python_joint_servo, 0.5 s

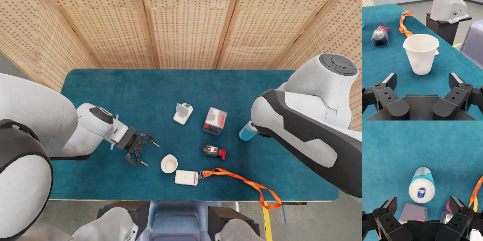R joints -1 -10 -4 -146 -1 136 41, 439 -289 191, 1 1 -100, -100 2 -1, 85. L joints -18 16 25 -148 -56 107 123, 292 132 69, -35 -77 -53, -91 41 1, 85. Camera 196 -7 761, 36 4 -93, 9 -100 -1
right.servo_j([-0.021, -0.182, -0.073, -2.554, -0.011, 2.379, 0.722])
right.gripper.move(0.085)
left.servo_j([-0.317, 0.286, 0.435, -2.590, -0.973, 1.869, 2.141])
left.gripper.move(0.085)

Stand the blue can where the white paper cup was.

right.servo_j([-0.029, -0.152, -0.075, -2.540, -0.008, 2.390, 0.704])
left.servo_j([-0.293, 0.320, 0.421, -2.573, -0.998, 1.841, 2.179])
